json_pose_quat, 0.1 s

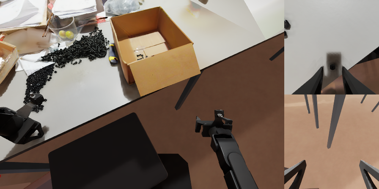R 421 -292 -135, 82 -11 -56, -3 -99 14, 99. L 317 387 21, 1 0 -100, -38 -93 0, 34. Base. Camera 218 24 455, 50 1 -87, 0 -100 -1
{"right": {"position": [0.421, -0.292, -0.135], "rotation": [0.070, 0.883, 0.018, 0.464], "gripper": 0.099}, "left": {"position": [0.317, 0.387, 0.021], "rotation": [0.001, -0.982, 0.191, -0.002], "gripper": 0.034}, "base": [0.000, 0.000, 0.000]}

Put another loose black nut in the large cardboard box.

{"left": {"position": [0.309, 0.386, 0.012], "rotation": [-0.002, -0.982, 0.190, 0.010]}}
